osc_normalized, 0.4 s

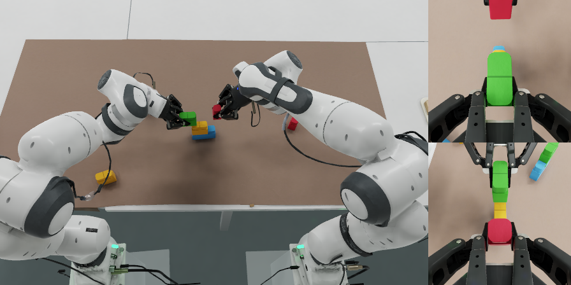R 434 -31 179, -5 64 -77, 100 8 0, 31. L 426 80 138, 5 -64 -77, -100 -8 0, 31. Camera -180 0 1181, 44 -2 -90, -1 -100 2

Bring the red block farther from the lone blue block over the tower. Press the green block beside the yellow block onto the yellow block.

[-0.003, 0.000, -0.003, -0.001, 0.007, 0.000, 1.00, 0.003, -0.007, 0.003, 0.000, 0.000, 0.000, 1.00]
